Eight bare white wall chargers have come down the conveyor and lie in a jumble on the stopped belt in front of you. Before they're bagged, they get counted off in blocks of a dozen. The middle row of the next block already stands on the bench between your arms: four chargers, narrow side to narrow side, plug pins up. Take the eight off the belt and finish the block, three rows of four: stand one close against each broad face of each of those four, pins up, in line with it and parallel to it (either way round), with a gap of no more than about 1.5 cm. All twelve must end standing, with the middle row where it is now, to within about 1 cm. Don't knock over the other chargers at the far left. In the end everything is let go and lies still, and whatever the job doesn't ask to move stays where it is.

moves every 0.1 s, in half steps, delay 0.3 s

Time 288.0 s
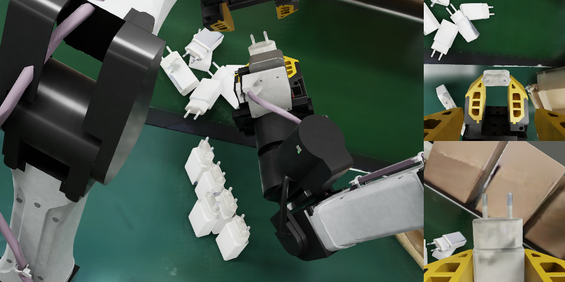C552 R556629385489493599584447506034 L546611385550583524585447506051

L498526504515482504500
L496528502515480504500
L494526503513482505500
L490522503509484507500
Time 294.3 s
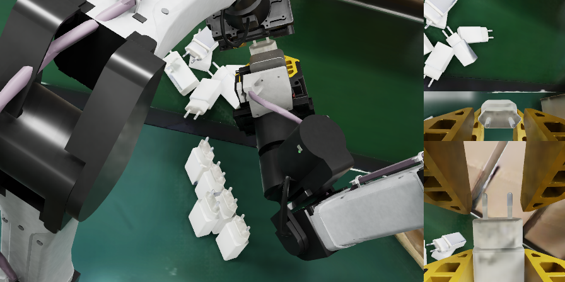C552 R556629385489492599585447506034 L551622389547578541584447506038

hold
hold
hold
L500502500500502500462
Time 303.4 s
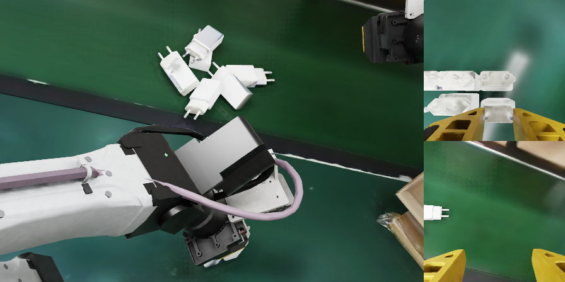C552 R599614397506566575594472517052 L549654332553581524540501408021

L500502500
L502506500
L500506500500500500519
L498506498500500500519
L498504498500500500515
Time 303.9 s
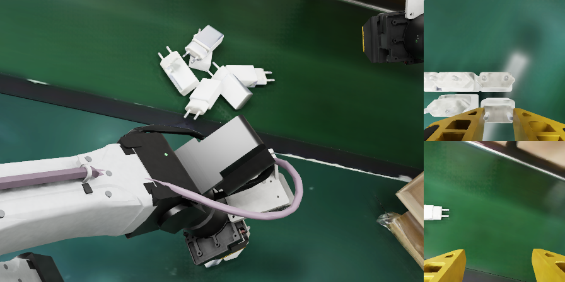C552 R599614397506566575594472517052 L550654332554581524540500408021

L498504498
hold
hold
R496502500498498500500 L498484498502500498500
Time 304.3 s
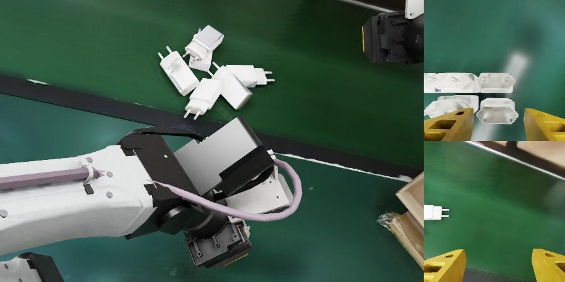C552 R599614397506566575594472517052 L550654332554581524540500408038

R492506501496494500500 L500466500504500496500
R474518505486486504500 L494440499503500494507
R457530509479478508500 L492416499503500492507
R439542513473474513485 L495402513498498486513
R425550514473470515485 L496404523492498485510
R433536511481474512492 L500430518492500487505
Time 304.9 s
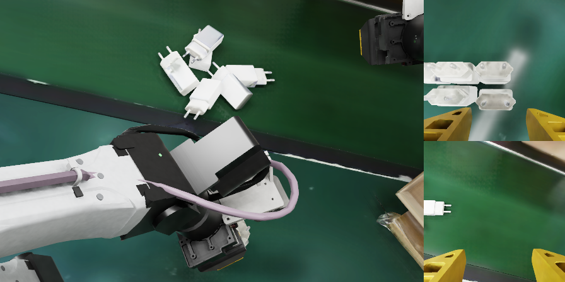C552 R599616397505569572594473519052 L547654330552582522540500408042

R431534510483474514500 L504444536490502485500
R429536510481474514500 L502452554486502485500
R435532509483476514500 L504456554487504487500
R432538508481476514500 L508452553488508485500
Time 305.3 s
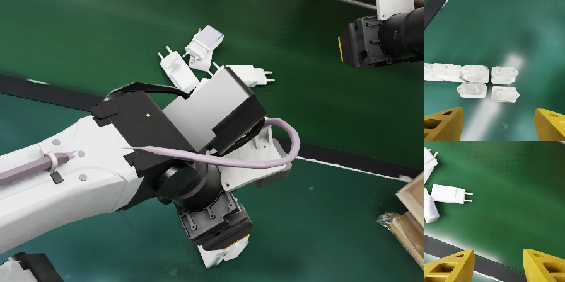C552 R591625399493581559593483534037 L544642334555581521544494410055

R432538506479476514500 L509450559490508483500
R432536508481476514500 L508448568490506483500
R430540506479476514500 L508448570490506483500
R432540506479476514500 L506448574490506481500
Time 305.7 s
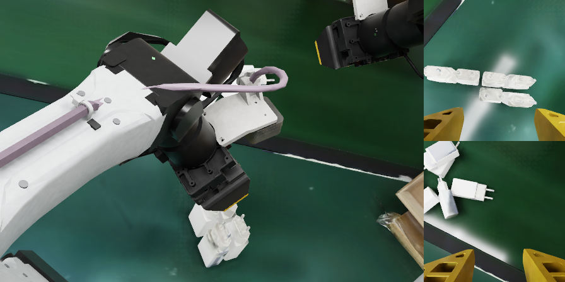C552 R584632400483586548590493543037 L542638344557581516547483413055

R434538507479478514500 L506450574492504483500
R436538507480478516500 L506450574492504483500
R438536505480478516500 L504448576490504483500
R442534502480478516500 L504450576490504483500
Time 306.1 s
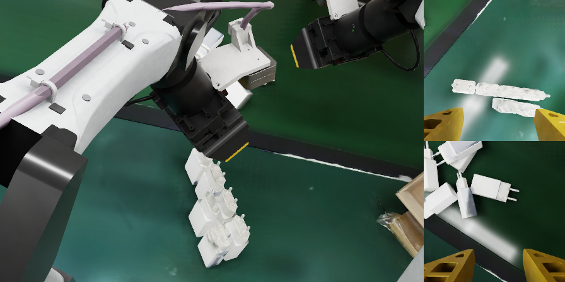C552 R576639402475590535586504551037 L541634357561578510548473417055

R446536500480476516500 L503454578490502481500
R450538500478476517500 L503454580490502481500
R456534499480476516500 L502458574490500483500
R460534498486478516500 L504462572490500483500
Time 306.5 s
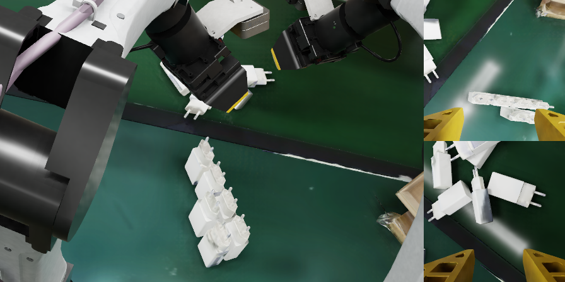C552 R570646403467592521581516556037 L540629369565576504548463420055

R463532496489482513500 L503464566490500483500
R467528494491484511500 L503468562490500485500
R473520493493488509500 L505474544494500487500
R475514493495490509500 L516482534492500485500
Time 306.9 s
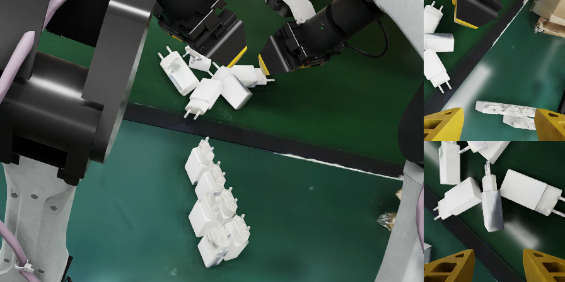C552 R567652404461592507575527560037 L538625381570572498547453425055

R475510493497492506500 L521484528488498483500
R477508494499492506500 L521488526488498485500
R479508492499494506500 L520496516489498489500
R479508492497494506500 L521496508491496491500
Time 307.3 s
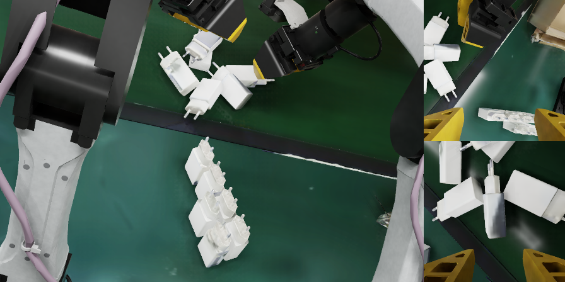C552 R565655404459591504573530562037 L539623388573568495545447428055

R479508490496494504500 L523496504493496491500
R479508492496494504500 L524500501491498491500
R479508492496494504500 L524504495489498493500
R483506492496494504500 L523508493489498495500
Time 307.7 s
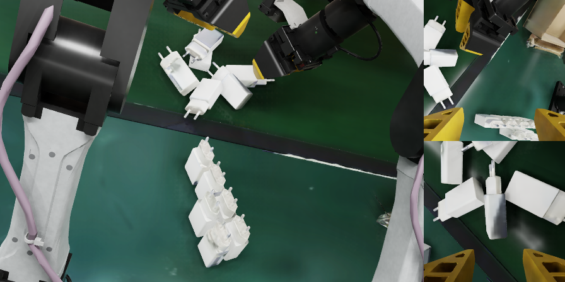C552 R565655404458591504572531562037 L540623391576565494543442431055

R487504493 L525510491489500495500
R494500497 L523506489491500495500
L519502492494502497500
L515498492494502497500
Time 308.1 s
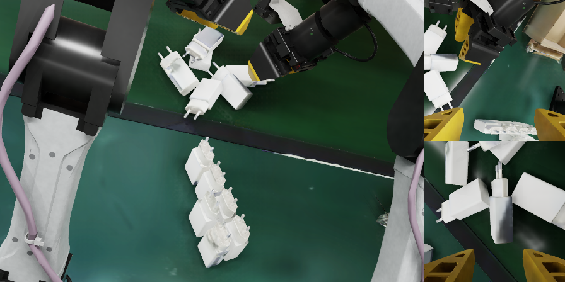C552 R563656404457590502570532563037 L541624392577563494544441432055

L515496492494502497500
L515496492494502497500
L515496492494502497500
L513496494
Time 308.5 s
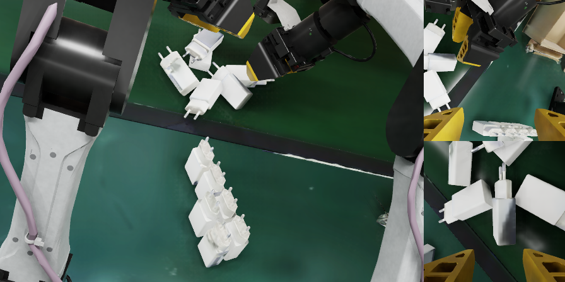C552 R563656403456590502570533564037 L542625392577563494544440433055

L508498499
L504496504
L502496504
L500496502
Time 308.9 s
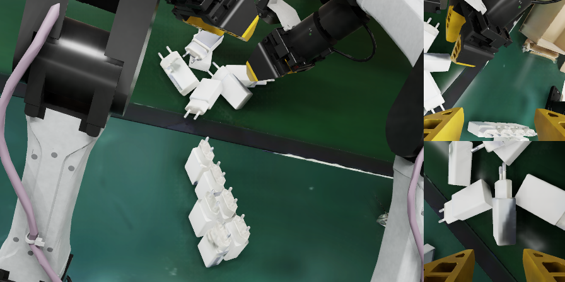C552 R563656403456590501570533564037 L544625390578562492542438434055

hold
hold
hold
R498514500
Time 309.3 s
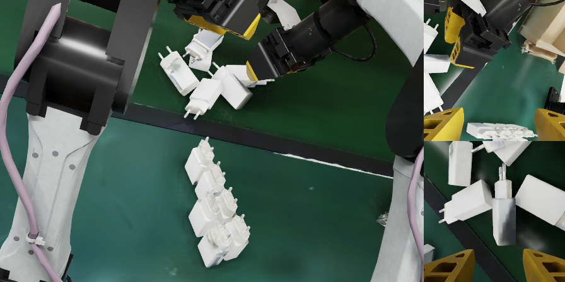C552 R563656404456590501570533564037 L544624391578562492542438434055

R494528501
R491544495500500498500
R491554489
R494552483494502497500
R496544486496502496500
R501542488496504496500
R501540488494504497500
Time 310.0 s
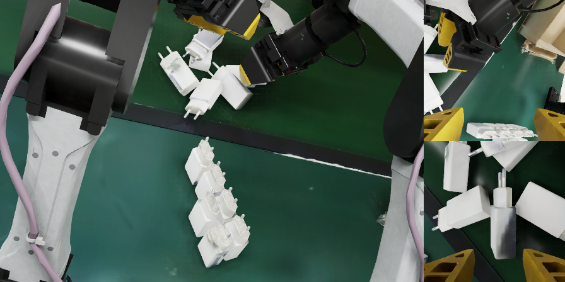C552 R560660404456590503568532566037 L544624391578562492542438434055

R503538488494504497500
R503532490494504497500
R505532487494504497500
R503534488494504497500
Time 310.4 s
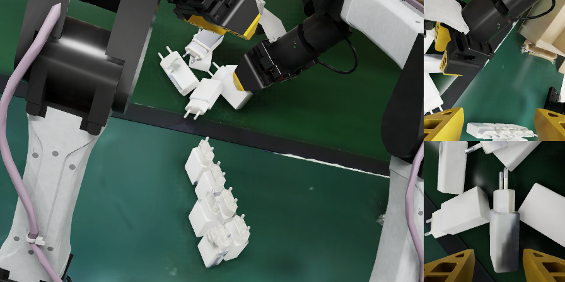C552 R559664404455589504568531566037 L544624391578562492542438434055

R503532488494504497500
R505530487494504497500
R505528489494504497500
R507524489494504497500
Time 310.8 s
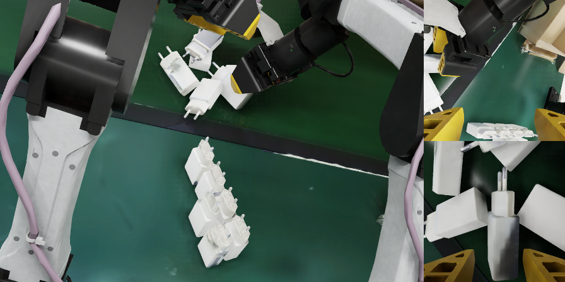C552 R559666404455589503568531567037 L544624391578562492542438434055

R507522489496504496500
R507520489496504496500
R507518489496504496500
R505512491496504496500
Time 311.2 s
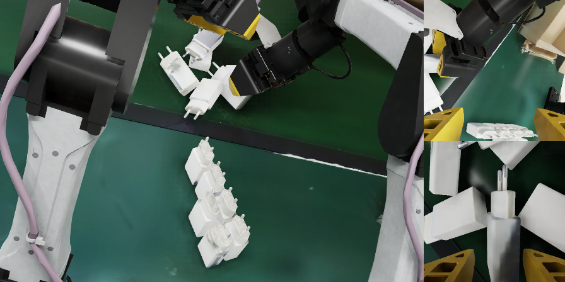C552 R559667404455589503568532566037 L544624391578562492542438434055

R504506498
hold
hold
hold
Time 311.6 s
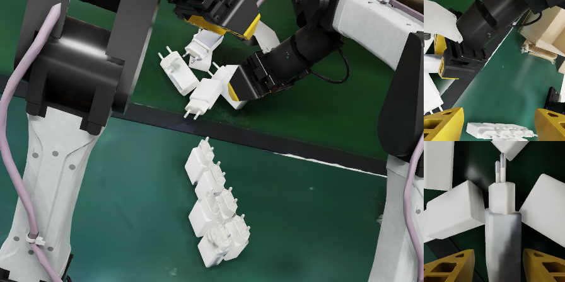C552 R559669403456590502569532565037 L544624391578562492542438434055

hold
hold
R500498500500500500462
R500498500500500500462
R498478504504500502481 L492494501
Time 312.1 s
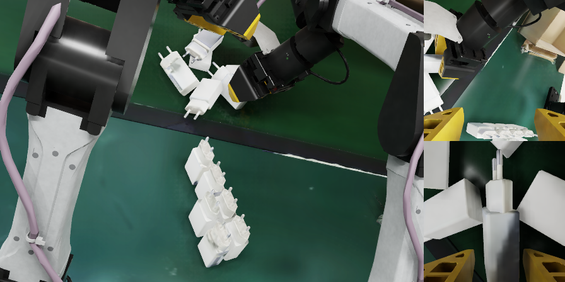C552 R559670403457590502570532564037 L544624391578562492542438434055

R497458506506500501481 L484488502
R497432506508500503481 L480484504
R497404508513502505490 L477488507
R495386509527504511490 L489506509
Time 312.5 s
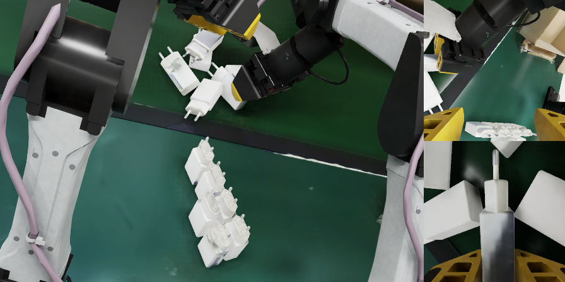C552 R559670403457590502570532564020 L544623390578562491542437435055

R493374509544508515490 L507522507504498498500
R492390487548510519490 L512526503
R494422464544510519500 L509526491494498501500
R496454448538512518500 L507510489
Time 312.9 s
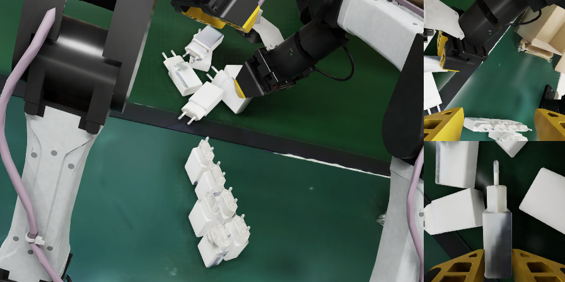C552 R560664402457590506570530565010 L543621390578562492542438433055

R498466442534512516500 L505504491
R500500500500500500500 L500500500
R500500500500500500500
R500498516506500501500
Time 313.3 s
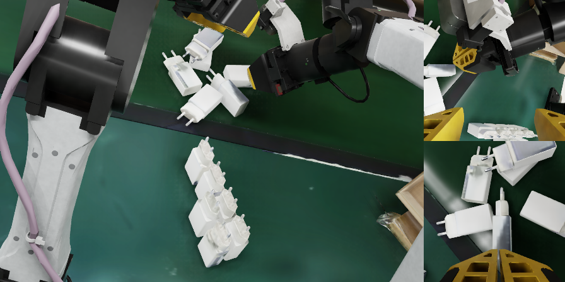C552 R559654400451582531572517568000 L544624391578562493542438434055

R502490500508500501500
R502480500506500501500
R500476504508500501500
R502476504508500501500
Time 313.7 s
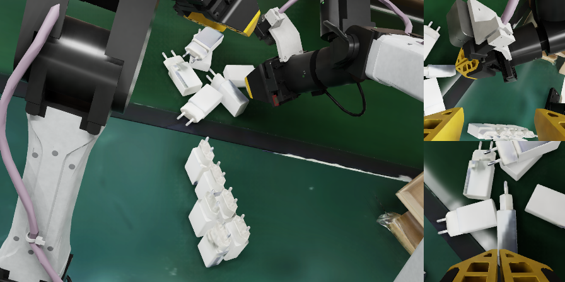C552 R559657397451580534573517566000 L544623391578562493542438434055

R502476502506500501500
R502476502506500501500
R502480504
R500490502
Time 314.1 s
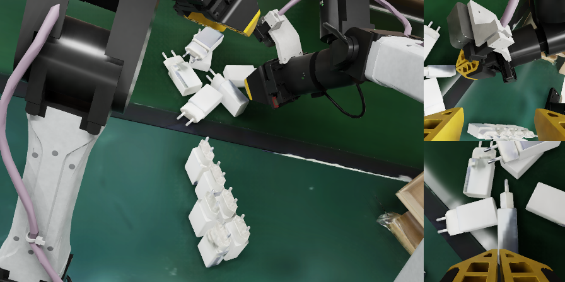C552 R559657397451580534573517566000 L544623391578562493542438434055

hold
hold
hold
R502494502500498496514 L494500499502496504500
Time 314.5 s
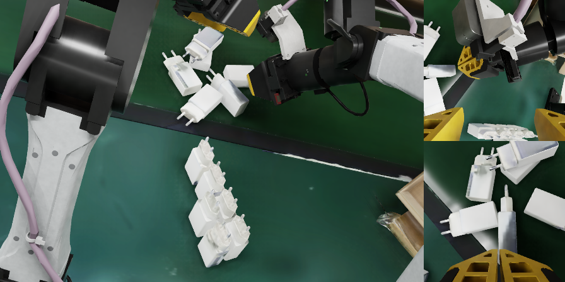C552 R559654397450579536573515567000 L544623391578562493542438434055

R502488500499498492506 L486500498503492506500
R506470501494498481505 L461492490504482516500
R509448509495498470500 L439482477505472524500
R502452522500498466500 L418462471509468529500
R503478524500498464500 L406454470511466529500
R506506517496498466500 L415466473507470527500
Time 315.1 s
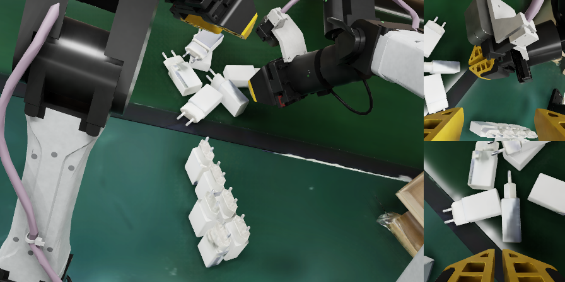C552 R560653394455584530574516566006 L542625391576565495548439436055

R506534519492500469500 L414478471505470528500
R506550519493500473500 L412480472505470528500
R504550516493500477500 L416478471505472526500
R501540512494498485529 L417474473507472525500
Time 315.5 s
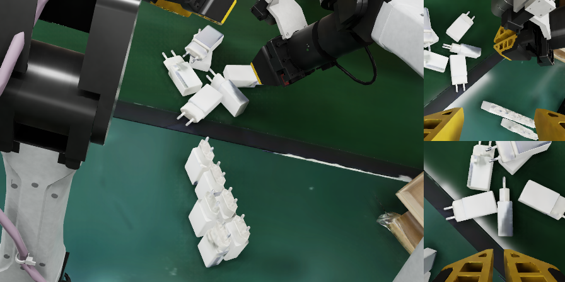C552 R560646396467590529574506567007 L530618388567574511564451441055

R502526514497498488529 L423478474507474525500
R500520514499498492514 L427480476507476523500
R497518512499498494500 L441484478504482520500
R497518510 L450486481504482518500
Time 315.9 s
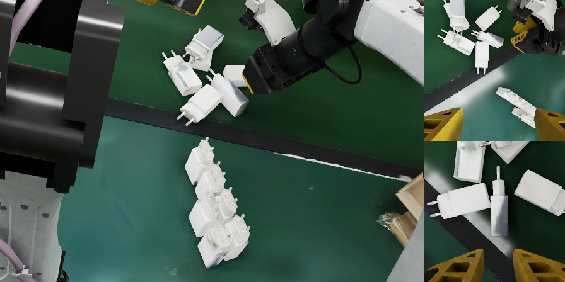C552 R560652396475593527575501567028 L518614385555581521577460450055

R497518508 L456486485506484517500
R495518509 L458482485508484517500
R495518509 L462480482508484515500
R495518511 L464482484508486513500
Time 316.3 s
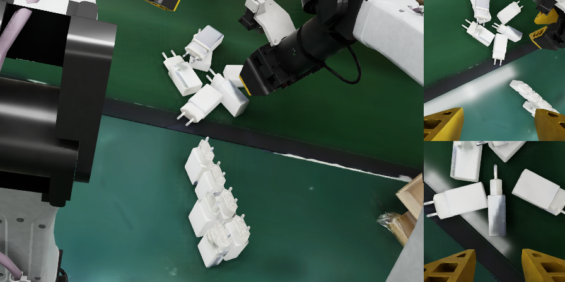C552 R561652397476593527575500566035 L511612384546585526584468457055

R497514508 L466486484505486511500
R499506508 L470488485505488509500
R499498506 L472488485503488510500
R499496506 L474488485505488509500
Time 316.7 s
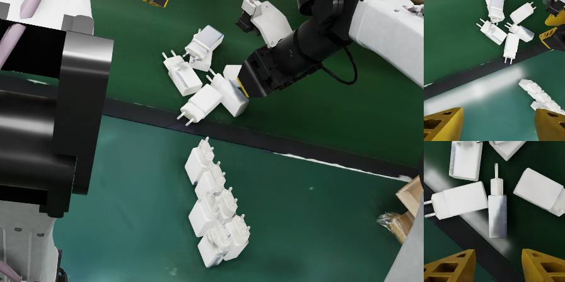C552 R560654397477594525574500567035 L507610383539587531588474461055

L478490486505490509500
L481488488505492508500
L485492490505494506500
L487494489504494504500
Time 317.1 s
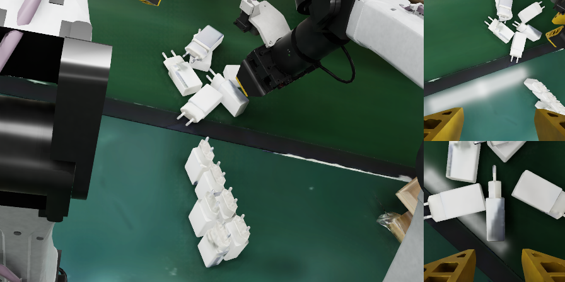C552 R560654398478594526574499567035 L504610382535588532590477464055

L487492489504494504500
L489494489504496504500
L491496491
L494502497
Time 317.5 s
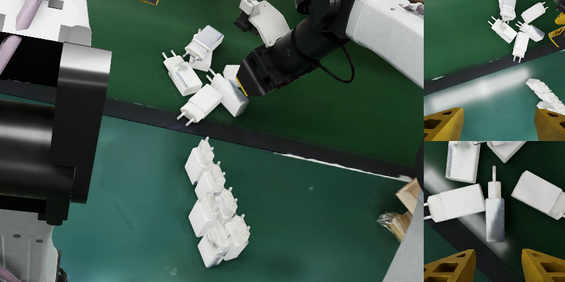C552 R560654398478594526574499567035 L504609382533588533591479465055

L496506498
L498504500
hold
hold
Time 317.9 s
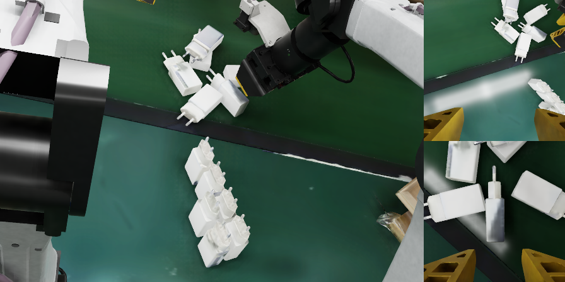C552 R560654398478594526574499567035 L503608381532588536592481466055

hold
R498516500
R496534502498500500500
R494552501494500499500
R495564491488500497500
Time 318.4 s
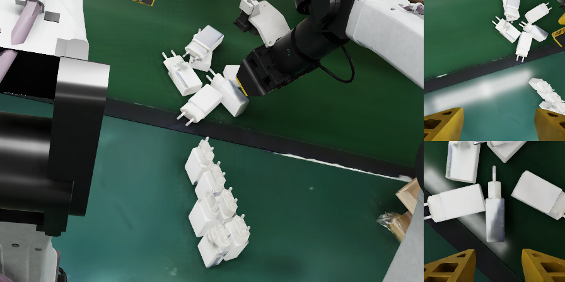C552 R560654398478594526574499567035 L502609381531588535592481467055

R496558486488500497500
R498550484490502499500
R500542486492502499500
R500542482492502499500
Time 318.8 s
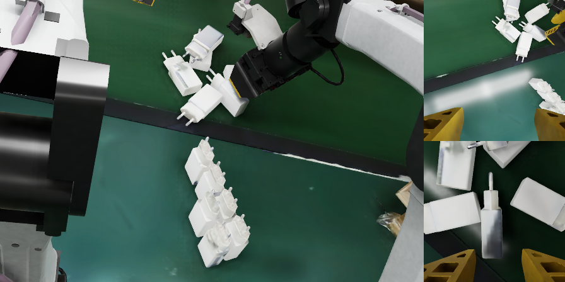C552 R559660401477594526574499568035 L502609381531588535592481467055

R500544480492502499500
R502538480490502499500
R502536480490502499500
R502536482492502499500
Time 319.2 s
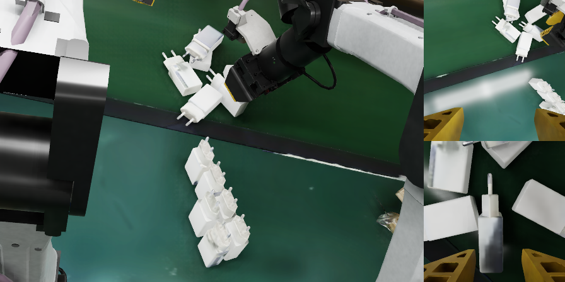C552 R558663402477594526574499568035 L502609381531588535592481467055

R502534482494502501500
R502532480492502499500
R504530477490502499500
R504526479492502499500
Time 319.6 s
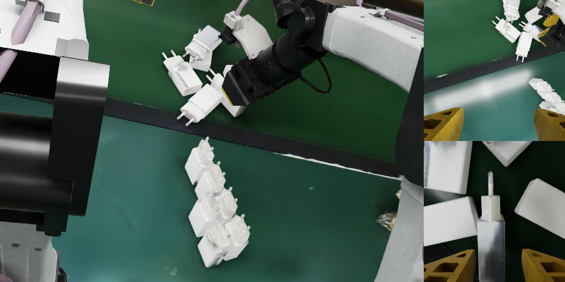C552 R558666402477594526573499568035 L502609381531588535592481467055

R502522480492502499500
R504520479492502499500
R504520479492502499500
R504520479492502499500
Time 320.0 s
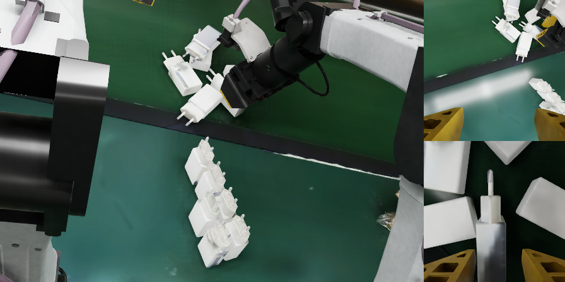C552 R558667402478594525573499568035 L502609381531588535592481467055

R502518482494502501500
R501512488
R500504496
hold
R498496502
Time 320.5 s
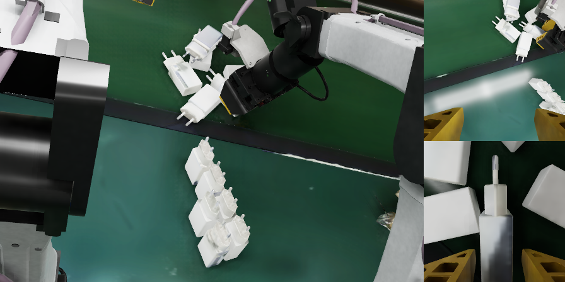C552 R559670400478595522574501568035 L502609381531588535592481467055

R498496502
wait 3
R498496500500500500464
R498496502500500500464
R499476506504500502481 L508508503498504496500
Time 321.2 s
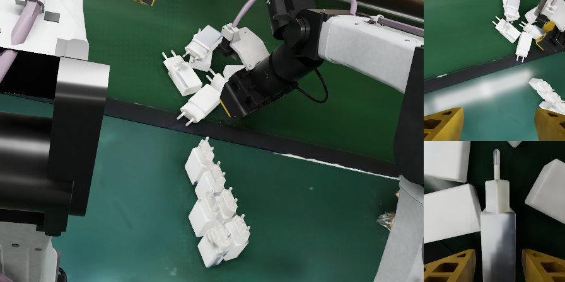C552 R558670399478595522574501567035 L502608381531588535592481467055

R497456512506500501481 L517518506495510492500
R497430512508500503481 L541526509494518485500
R500402514513502507490 L564534515493528477500
R500394514524502513490 L582540513491530473500
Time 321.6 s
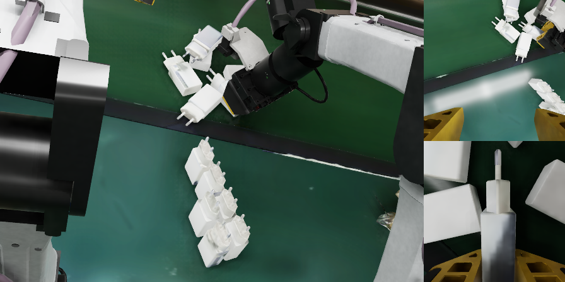C552 R558670399478595522574502567019 L503608381532588535592480466055

R499390512534502518490 L598546509489532473500
R499406506532500519490 L587544502489528475500
R506440485526502517490 L587540502491526475500
R511466477526502519490 L589538504491526475500
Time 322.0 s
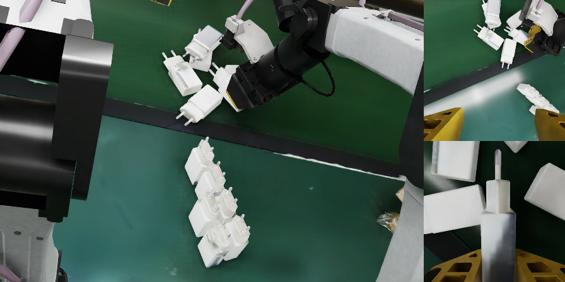C552 R558663399476594525574501567019 L510611384544584532586471457055

R513474474520502516490 L579536501490522479500
R511466469524502519490 L578538499489524477500
R507458471533502525490 L581536503491526475500
R509458459535502526490 L582540499491530471500
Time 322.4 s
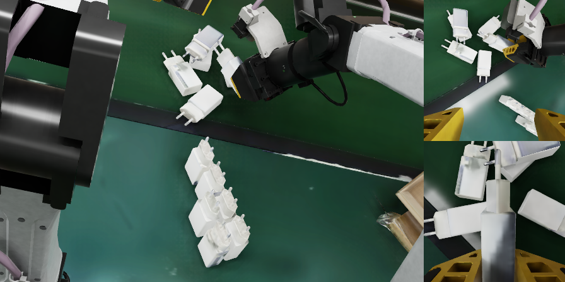C552 R557656398467586539573498568020 L523614387557578525575462446055

R509460457535502528490 L578546495489534469500
R509462457535502528490 L565546489489532473500
R509466457533502528490 L557544488491528477500
R509474469520502520490 L543534485492520485500
